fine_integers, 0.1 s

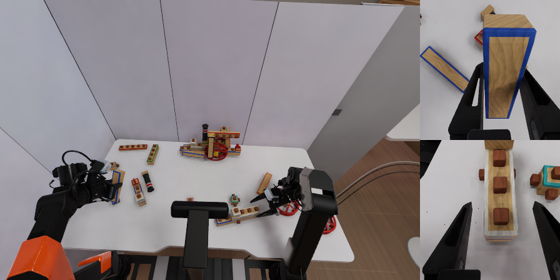R 217 -228 67, -21 84 -51, 97 24 -1, 59. L 242 338 190, 68 -19 -71, -27 -96 0, 31. Camera -100 -13 808, 70 -1 -72, 3 -100 4
21667,-22795,6666,-13625,-17319,-7709,5927,24249,33786,19008,27837,-3883,11541,3134

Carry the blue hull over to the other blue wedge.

21106,-21342,5794,-13539,-17328,-7639,5976,24261,33791,19002,27837,-3895,11550,0
